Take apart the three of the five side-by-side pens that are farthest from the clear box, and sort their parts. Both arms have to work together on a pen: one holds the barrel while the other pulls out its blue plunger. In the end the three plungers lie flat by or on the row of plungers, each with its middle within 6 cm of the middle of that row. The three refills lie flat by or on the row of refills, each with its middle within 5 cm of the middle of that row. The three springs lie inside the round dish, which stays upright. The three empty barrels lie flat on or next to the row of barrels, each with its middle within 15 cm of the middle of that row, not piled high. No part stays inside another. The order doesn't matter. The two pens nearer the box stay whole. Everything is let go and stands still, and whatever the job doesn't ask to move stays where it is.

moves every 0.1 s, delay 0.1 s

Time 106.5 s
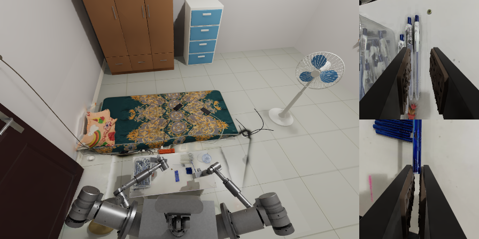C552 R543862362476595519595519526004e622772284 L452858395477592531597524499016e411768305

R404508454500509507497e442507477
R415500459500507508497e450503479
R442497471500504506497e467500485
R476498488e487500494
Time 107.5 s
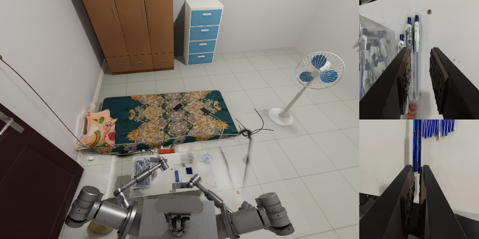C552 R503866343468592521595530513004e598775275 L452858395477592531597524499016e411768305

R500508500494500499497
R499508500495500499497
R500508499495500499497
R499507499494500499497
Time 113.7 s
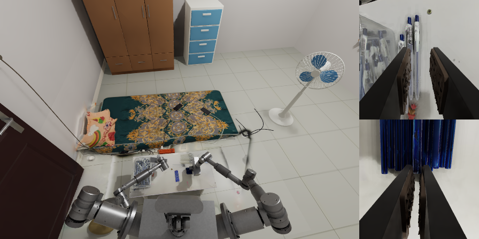C552 R539872382484598508492491599004e614761320 L452858395477592531597524499016e411768305

hold
hold
R500500500500500500521
R500500500500500500521
R500500500500500500511
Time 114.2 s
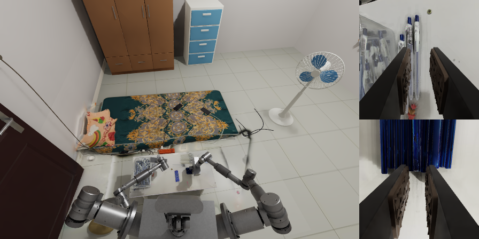C552 R539872382484598508492491599019e614761320 L452858395477592531597524499016e411768305

hold
hold
hold
R495491496500502504500
R489481492500504508500
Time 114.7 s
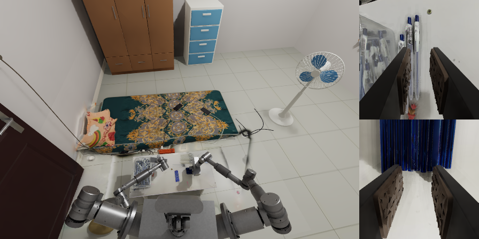C552 R538871381483598508492491599024e615761319 L452858395477592531597524499016e411768305

R484479488500505512500
R483482486500507514500
R482483485499508515500
R482483486499507515500
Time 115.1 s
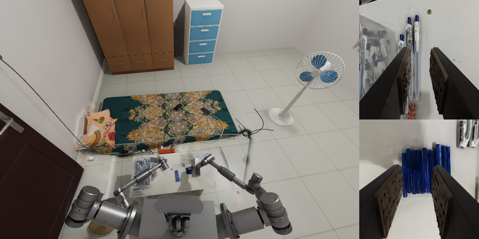C552 R531863377466593510502490599024e623763312 L452858395477592531597524499016e411768305

R482483485499507515500
R482482485500507515500
R482482485500508515500
R481483485499508515500
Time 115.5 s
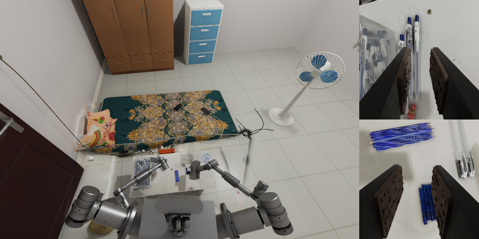C552 R522855371447583515515492599024e629766302 L452858395477592531597524499016e411768305

R481483485499507515500
R481482485499507515500
R481482485499508515500
R481482485500508515500
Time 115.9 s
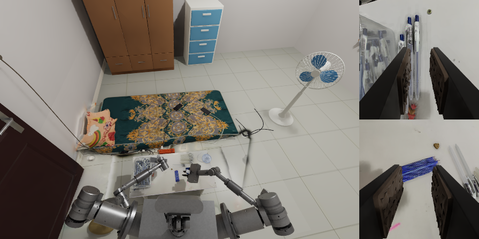C552 R514848365432570522527497596024e632769290 L452858395477592531597524499016e411768305

R490490491500504509500
R498499497
hold
hold
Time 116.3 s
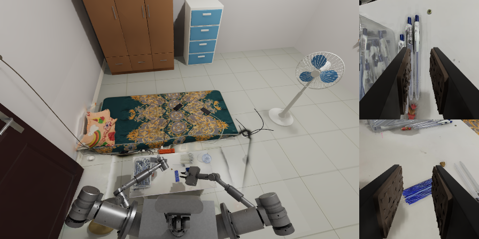C552 R510844361425561525532500595024e632770283 L452858395477592531597524499016e411768305

hold
L500512498e503499501
L499534493e507499500
L497539491499499501500e508499500
L498519495e505499501
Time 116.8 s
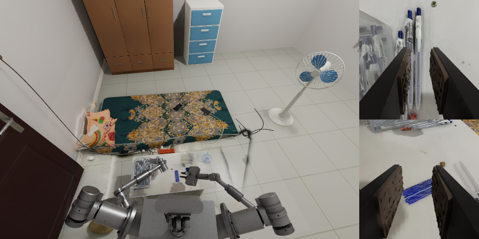C552 R510844361425561525532500595024e632770283 L449867394476592531597525501016e411768305

L500504498
hold
hold
hold
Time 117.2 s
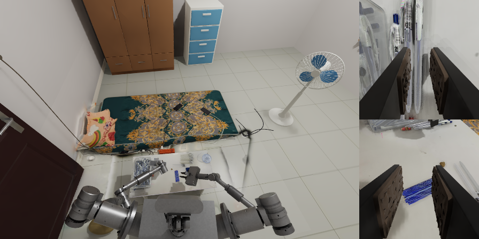C552 R510844361425561525532500595024e632770283 L448870392475592530597526501016e412768305

L499504499e500500499
L498513496e502500500
L498515495e503500501
L498507498e502499501
L499502500
